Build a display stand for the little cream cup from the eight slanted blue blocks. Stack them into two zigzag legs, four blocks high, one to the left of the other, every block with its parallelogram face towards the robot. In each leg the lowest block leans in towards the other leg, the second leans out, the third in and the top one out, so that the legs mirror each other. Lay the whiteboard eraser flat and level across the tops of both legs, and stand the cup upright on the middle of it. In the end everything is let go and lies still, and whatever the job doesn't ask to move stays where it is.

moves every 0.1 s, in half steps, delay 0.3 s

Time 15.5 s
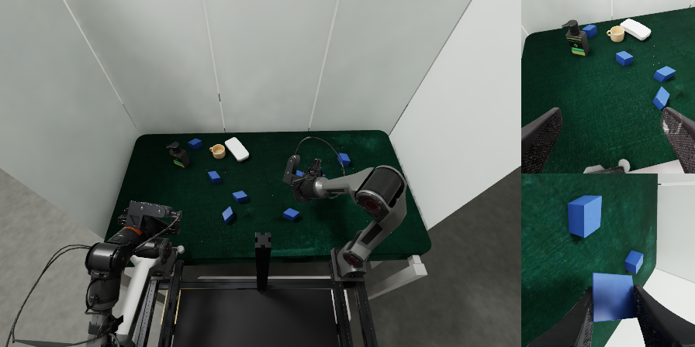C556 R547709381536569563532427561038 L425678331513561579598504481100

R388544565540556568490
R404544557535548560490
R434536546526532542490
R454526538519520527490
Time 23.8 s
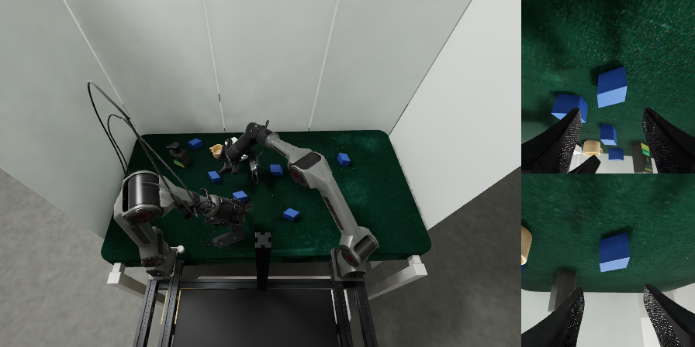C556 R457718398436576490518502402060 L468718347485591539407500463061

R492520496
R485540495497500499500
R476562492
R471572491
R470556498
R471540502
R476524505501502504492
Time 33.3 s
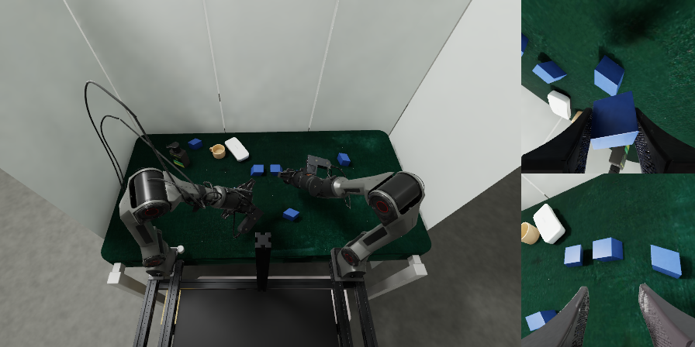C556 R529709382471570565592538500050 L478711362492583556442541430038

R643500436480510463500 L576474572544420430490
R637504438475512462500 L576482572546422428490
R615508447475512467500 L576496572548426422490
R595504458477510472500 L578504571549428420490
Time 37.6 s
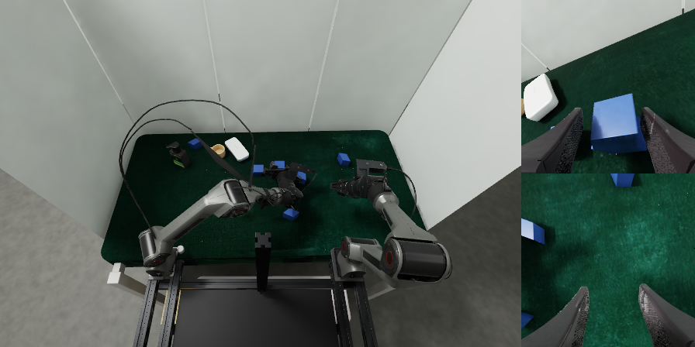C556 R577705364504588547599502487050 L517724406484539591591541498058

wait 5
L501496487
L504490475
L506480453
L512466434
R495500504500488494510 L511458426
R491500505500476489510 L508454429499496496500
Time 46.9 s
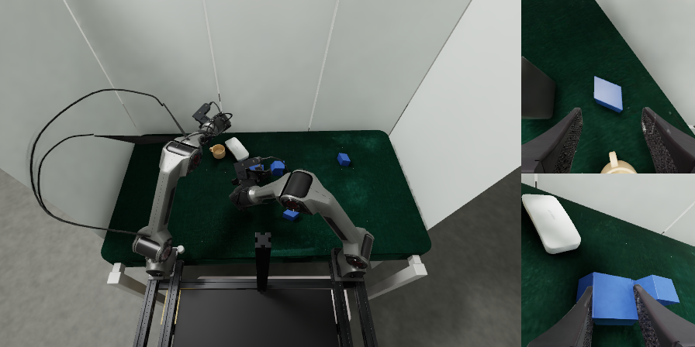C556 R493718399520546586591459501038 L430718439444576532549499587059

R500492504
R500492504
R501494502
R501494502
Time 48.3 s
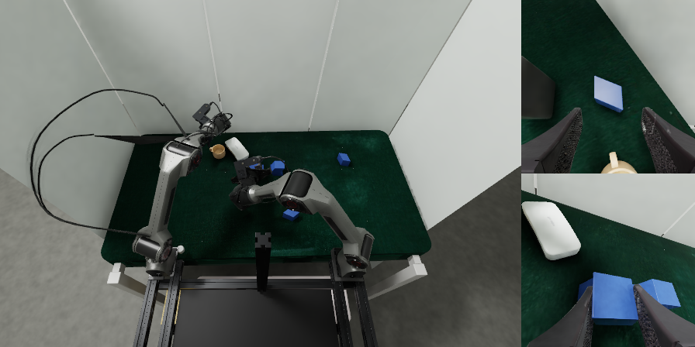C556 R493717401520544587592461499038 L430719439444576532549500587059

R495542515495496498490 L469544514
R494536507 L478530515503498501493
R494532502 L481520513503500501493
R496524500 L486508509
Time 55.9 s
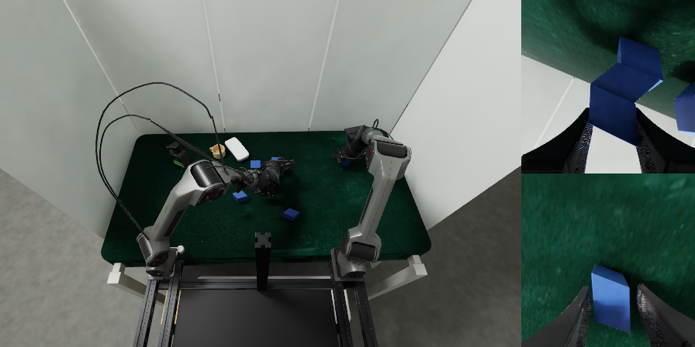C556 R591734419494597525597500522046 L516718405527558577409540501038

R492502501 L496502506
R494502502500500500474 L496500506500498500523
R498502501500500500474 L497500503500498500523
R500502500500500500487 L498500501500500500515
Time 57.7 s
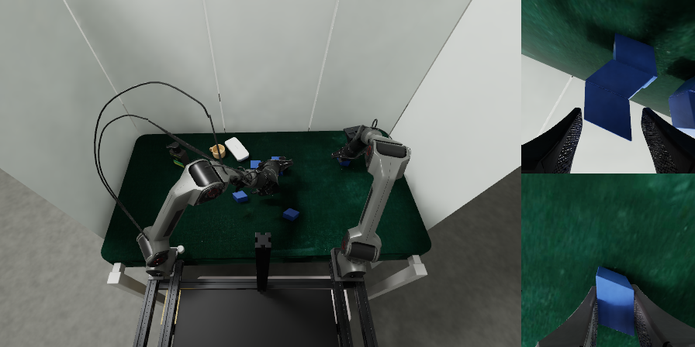C556 R590733419494597524597500522030 L514717405527558577409541501059

R448464485504520499490 L423388443476462453500
R429488475502526499490 L413390438466446432500
R427512476502526499490 L407410440457434418500
R434524482502524499490 L406428443453428413500
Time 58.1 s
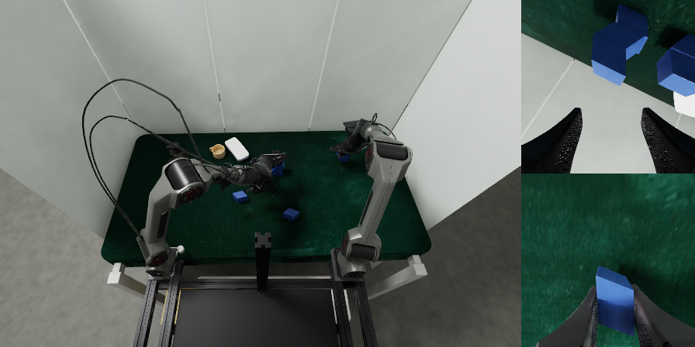C556 R586724418495597525599501517030 L506702400526558577413548493059

R454526491504518499490 L406454448449426414500
R471526498504512500490 L410468446449424414500
R488526502504506499490 L412492447447422420500
R496526501 L415508448445420422500
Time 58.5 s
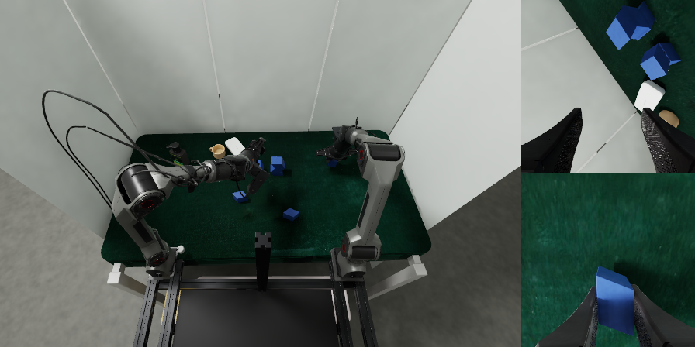C556 R573728414498597524600501503030 L491686391526563573449573455059

R503520501 L415528448443418427500
R503514503 L417542450443416432500
R503504503 L422552452445416437500
R503502501 L429558454444414442500
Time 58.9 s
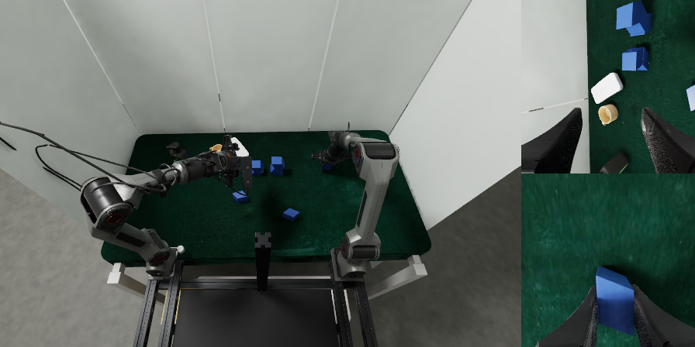C556 R570733413499597525600501499030 L475684383524572565509565425059

R504502500 L440556460451422450500
L451550467458430456500
R504502499499500498532 L467536474469446467500
R504502499499500498532 L479524482478460476500
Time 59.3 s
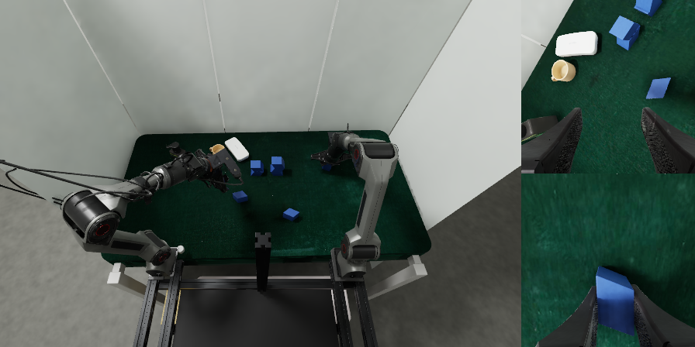C556 R570734414500596526600501498030 L461693375520583552562530428059

R502500499499500498521 L490514489487472481500
L493510492491478486500
L499504496494486489500
L503498501497492493500
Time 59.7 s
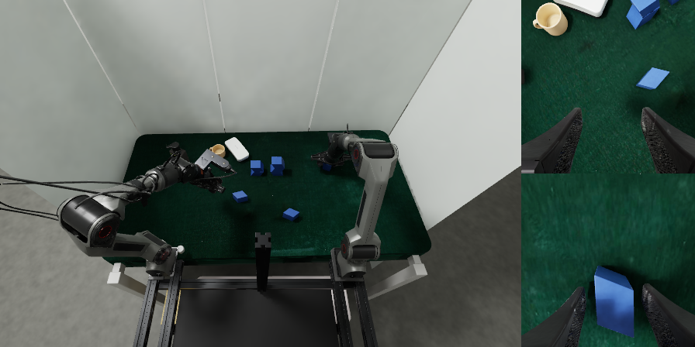C556 R571735413500597526600500498058 L454700371519589543584508447059

L505496502500496494500
L507496502
L507496502
L507496502
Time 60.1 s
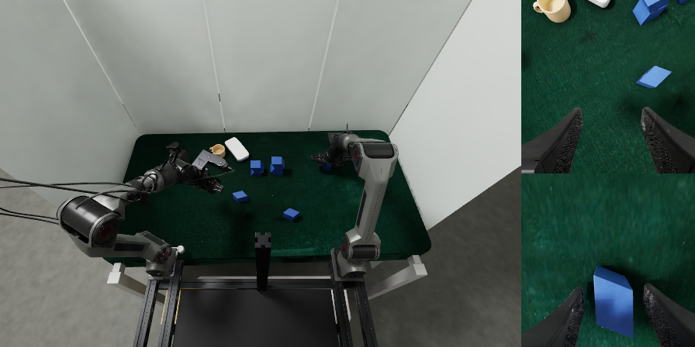C556 R571735413500597526600500498060 L453701370519589541588503453059

L505496502
L503496501
L503498501
hold
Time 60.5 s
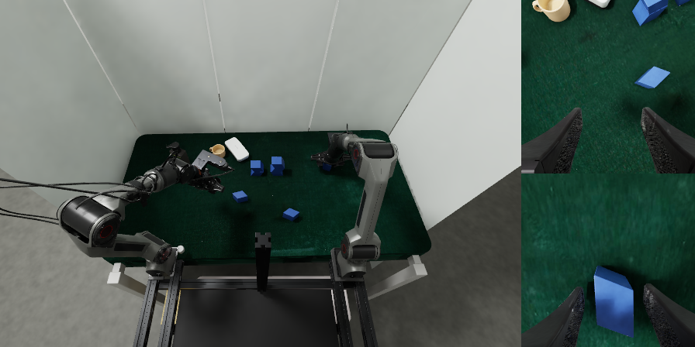C556 R571735413500597526600500498060 L453701370519589540589502454059

hold
hold
hold
R501484497
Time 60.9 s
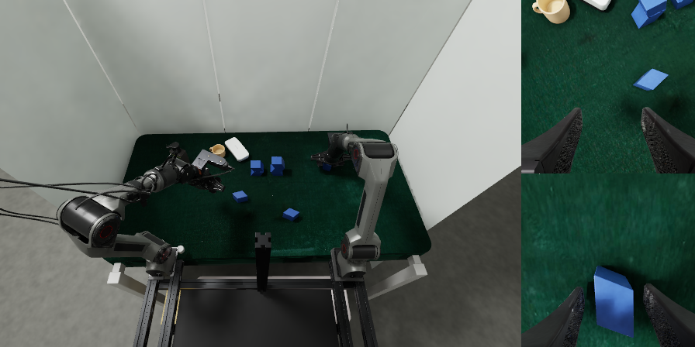C556 R571735413501597526600500498060 L453701370520589541589501454059

R500472494
R501448485
R501432478
R502402471502510506500
R503382467502524512500
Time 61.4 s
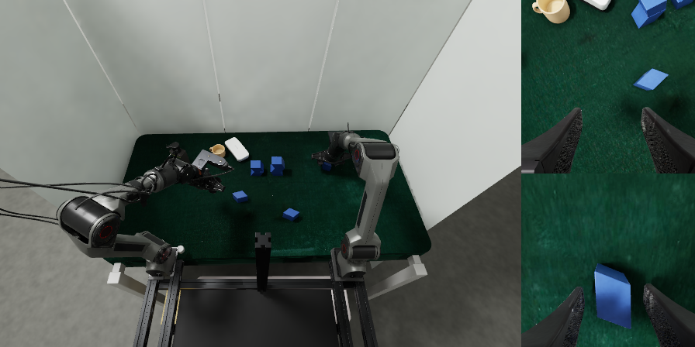C556 R571731413501596526600500498060 L453701370520589541589501454059

R507368472509554529500
R512360481513578542500
R519372493514596555500
R519388499512602560500
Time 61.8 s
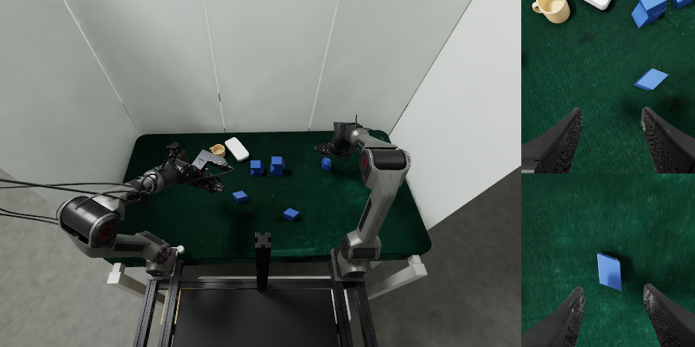C556 R571713410500596529600503492060 L453701370520589541589501454059

R517424500500600562500
R517452500492598565500
R516492498479596565500
R515518499471594564500
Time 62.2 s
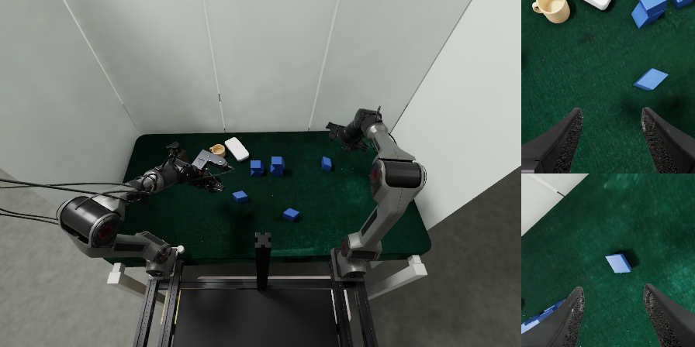C556 R574692409492592539578530445060 L453701370520589541589501454059

R513552501460590564500
R513576501453588562500
R509594501451580559500
R503600503451574552500
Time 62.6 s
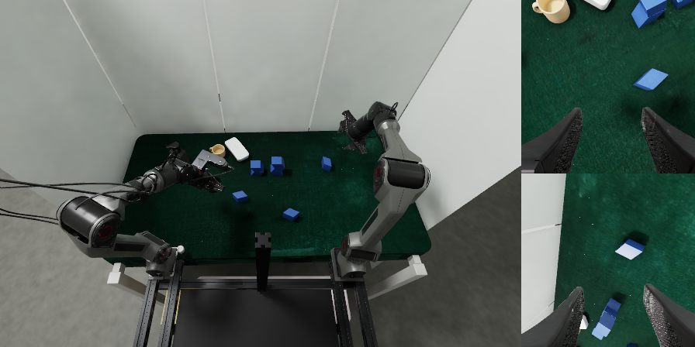C556 R577689409482591536525540412060 L453701370520589541589501454059

R496602506460558542500
R492600507469544533500
R490580508482528520500
R492564507491516510500
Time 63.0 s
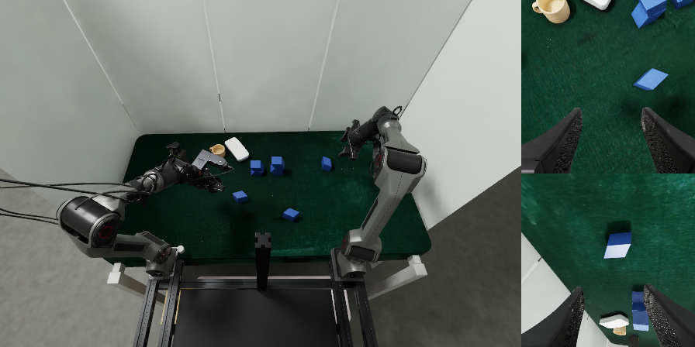C556 R578704409468592524475516405060 L453701370520589541589501454059

R496540506496510506500
R497526503497506503500
R498516501497504503500
R499514498
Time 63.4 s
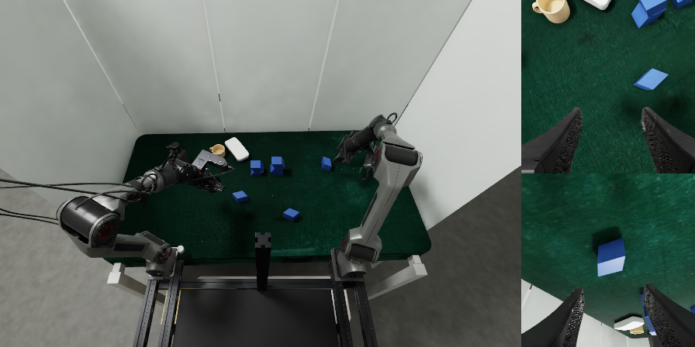C556 R577715410462591519461503408060 L453701370520589541589501454059

R499514498
R497514499
R497512499
R499508498
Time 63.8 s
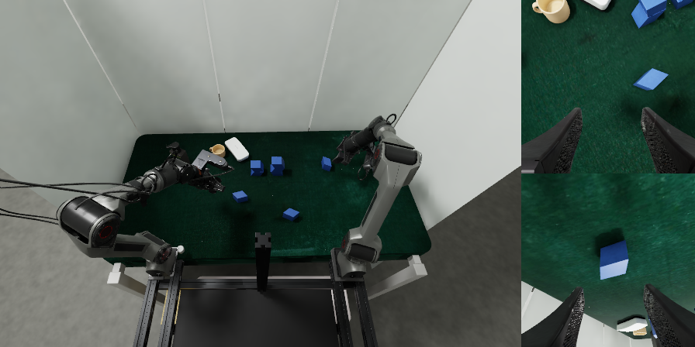C556 R577716410462591519460503409060 L453701370520589541589501454059

R499504498
hold
hold
hold
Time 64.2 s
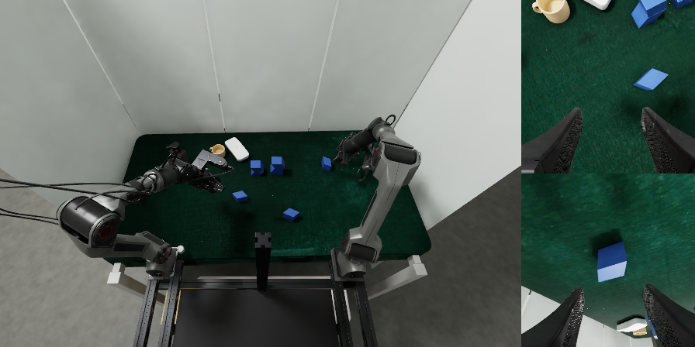C556 R577717410461590518459501409060 L453701370520589541589501454059

R493520505
R486540509500502500500
R481560511499504498500
R477568513499504498500
R479560512
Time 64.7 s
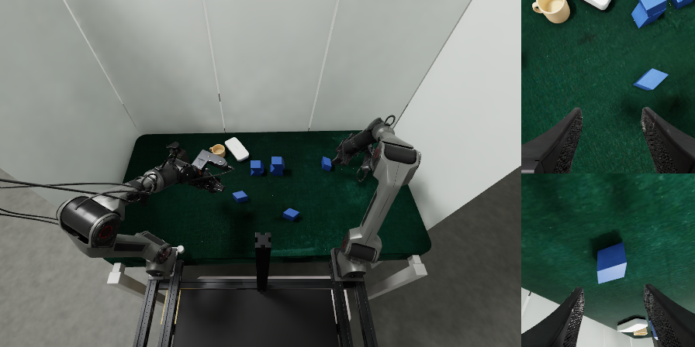C556 R576719410461590518458500409060 L453701370520589541589501454059

R483550511
R486536509502498499492
R488528507502498499492
R493516505
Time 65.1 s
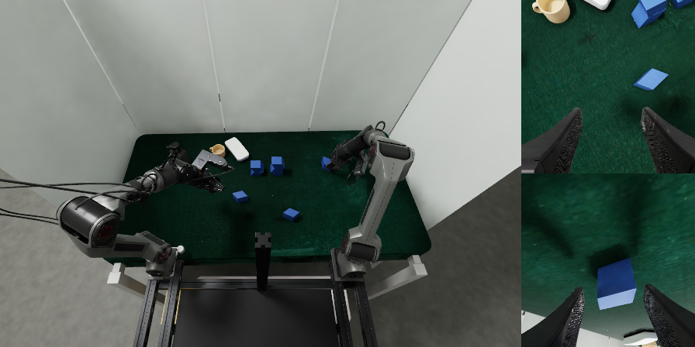C556 R573730412463591519455500411060 L453701370520589541589501454059

R494508502
hold
hold
hold
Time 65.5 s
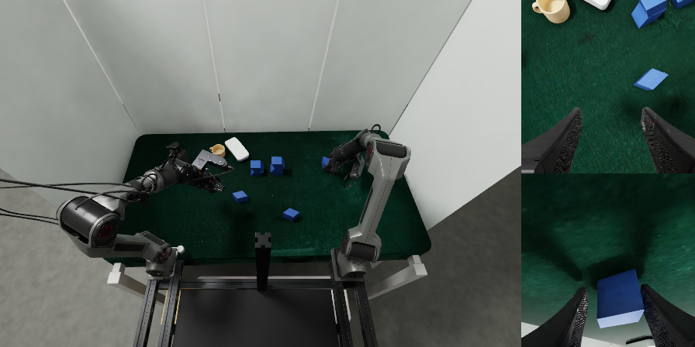C556 R572734413463591519454500411053 L453701370520589541589501454059

hold
R497500499502496499475
R500500500502498499475
R500500500500500500487
R500498500500500500490
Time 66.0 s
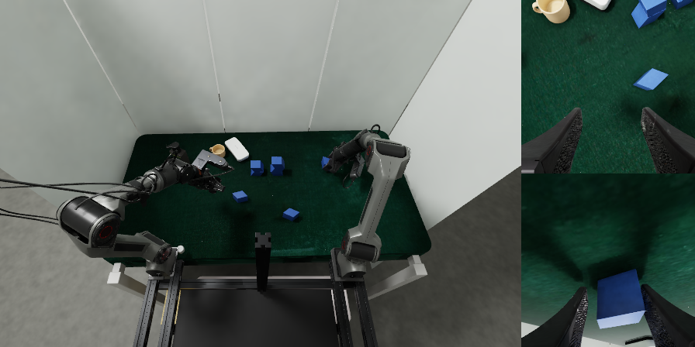C556 R572735413463591519455501411047 L453701370520589541589501454059

R500498500500500500490
R500500500500500500490
R500480500
R500462500
R488430496509494497490
R476402494517490494490
R453386490534480487490
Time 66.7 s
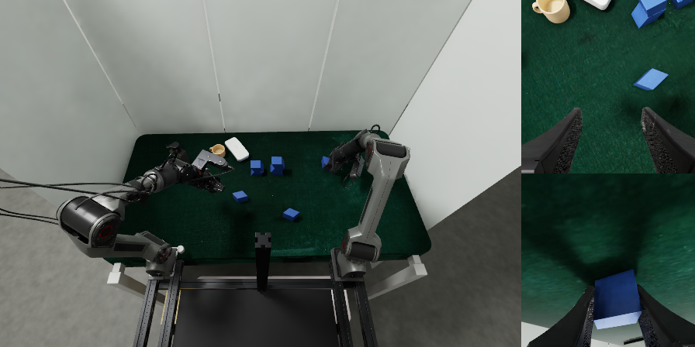C556 R572734413463591520455501410038 L453701370520589541589501454059

R435382486547474483490
R420384485561466475490
R414382492572462469490
R407388492577460465490
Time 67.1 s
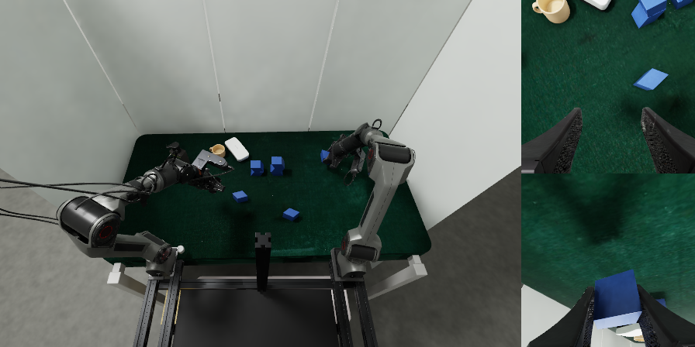C556 R566720411465590527462513408038 L453701370520589541589501454059

R405394491578458463490
R400410488575458461490
R395420488574458458490
R395442488568460453490
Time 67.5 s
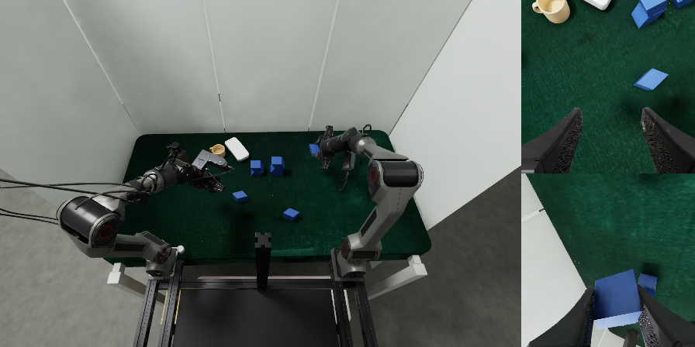C556 R551702408470580552488551415038 L453701370520589541589501454059

R397458487563462451490
R399480486557466447490
R399496486551468443490
R397522487548472433490
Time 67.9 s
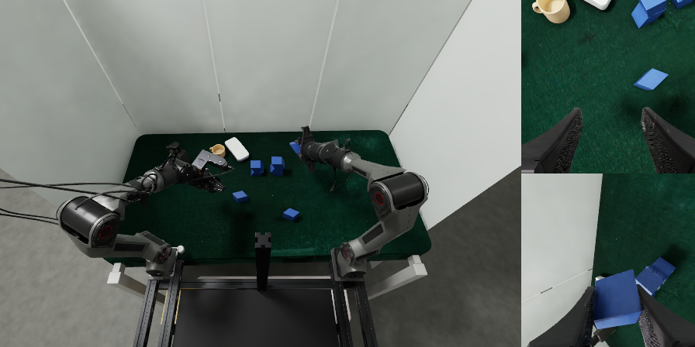C556 R531693404470563571523578441038 L453701370520589541589501454059

R394538486547472425490
R400546490545478426490
R407544496544482430490
R425536504539488445490
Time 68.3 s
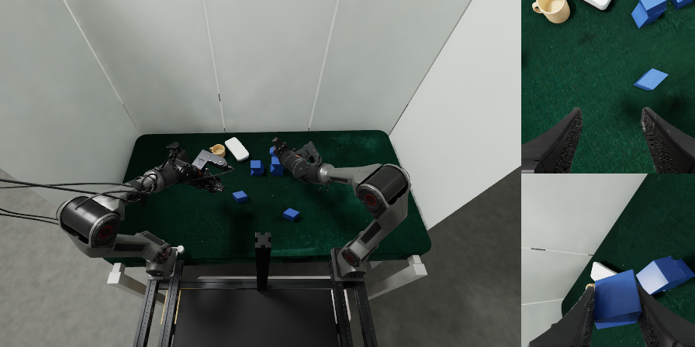C556 R513696400472552581559576471038 L453701370520589541589501454059

R441530509533492456490
R461520515524496474490
R475514520518498485490
R485500518512500493490
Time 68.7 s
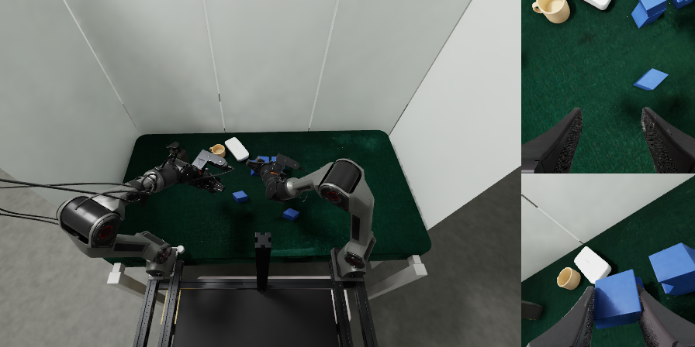C556 R498707398480544587586551494038 L453701370520589541589501454059

R488490513510500498490
R490482512509498501490
R491482510507498502490
R491482510507498502490
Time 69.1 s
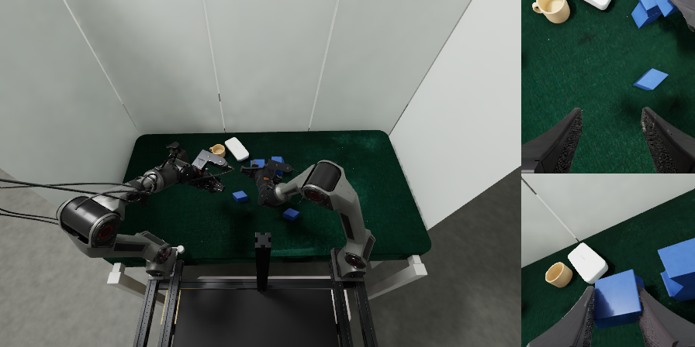C556 R495712399484541590591542497038 L453701370520589541589501454059

R493482509507500502490
R494486507
R496490506
R497496503
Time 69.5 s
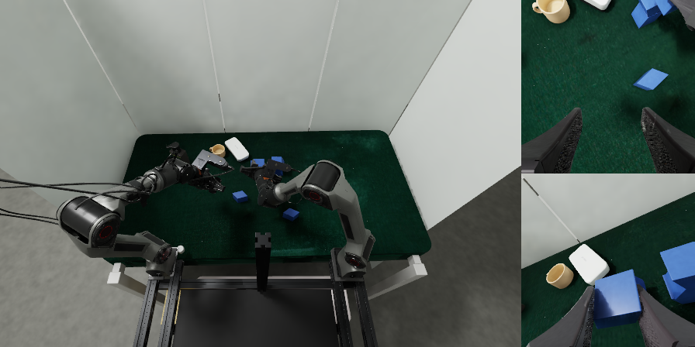C556 R495711399483539590591542498038 L453701370520589541589501454059

hold
hold
hold
hold
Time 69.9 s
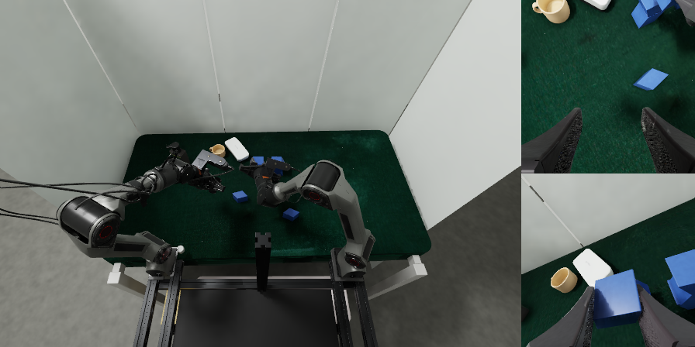C556 R494710400483537591590543499038 L453701370520589541589501454059

R502508516
R504516533
R506524538
R508530538
R505532524
R501532515
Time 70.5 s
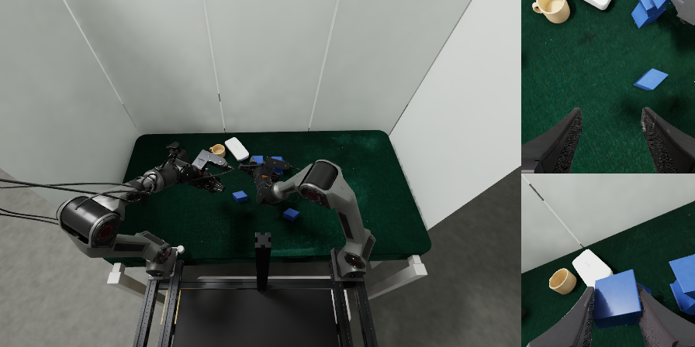C556 R494711403483537592591542500038 L453701370520589541589501454059

R500526506
R499520503
R501512502
R501504502
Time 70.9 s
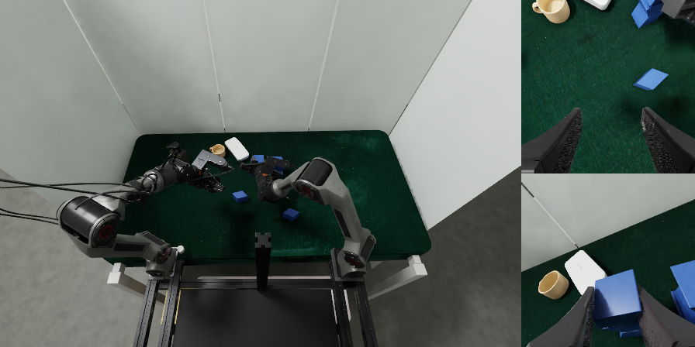C556 R495716407483537591591541500038 L453701370520589541589501454059

hold
R503498503
R503500503
R503500503
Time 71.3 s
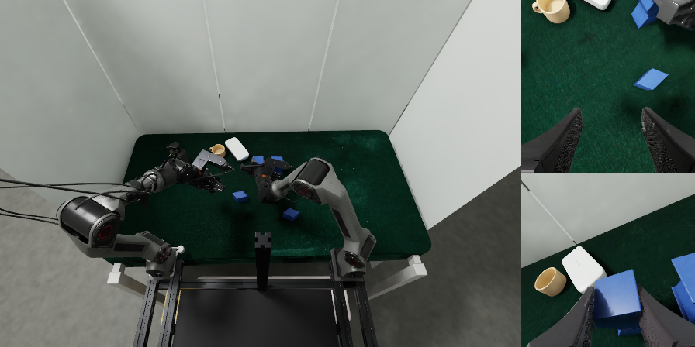C556 R494718407483538591591541500038 L453701370520589541589501454059

R503500501499502503514
R503500501500500500514
R503500501500500500509
hold
hold
